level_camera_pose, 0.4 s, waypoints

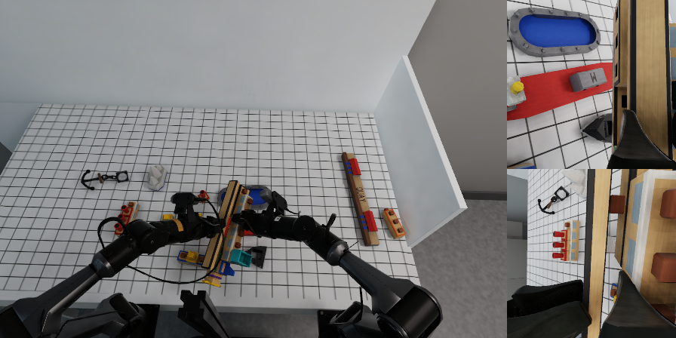R -25 797 344, -74 54 39, 58 82 -3, 31. L -86 777 328, 63 63 44, 77 -57 -29, 31. Camera 988, 1 84 54, 100 -2 0
R494699336426554539558582497031 L479694332563563544577443471031

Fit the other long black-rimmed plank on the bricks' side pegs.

R494699336426554539558581497019 L479697331562566542578444472018
